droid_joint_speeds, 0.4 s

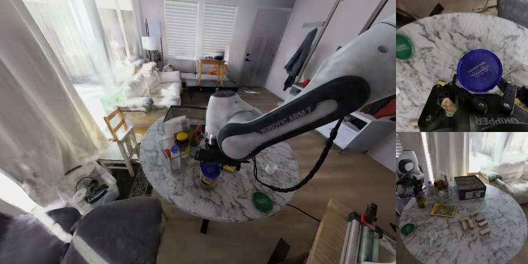R joints 9 22 7 -115 -5 138 67, 580 162 111, -1 -1 -100, 74 67 -1, 89. Camera 351 457 577, 60 -53 -60, -63 -78 6

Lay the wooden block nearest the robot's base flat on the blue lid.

[-0.01, -0.09, 0.02, 0.01, 0.02, -0.10, -0.01, 0.00]
